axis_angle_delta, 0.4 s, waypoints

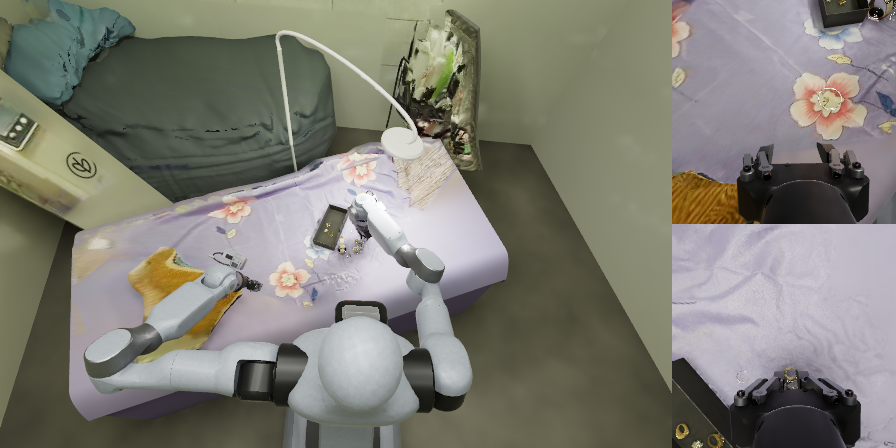R 636 -67 30, 5 -7 -100, -84 -54 0, 17. L 390 363 117, 34 -16 -93, -42 -91 0, 61. Camera -123 40 1439, 51 1 -86, 3 -100 1

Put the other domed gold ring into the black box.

right position: 0.5 -0.6 3.4; rotation: 0.31 -0.72 -0.62 0.3; gripper: 1.4
left position: 0.0 0.0 0.0; gripper: 6.2
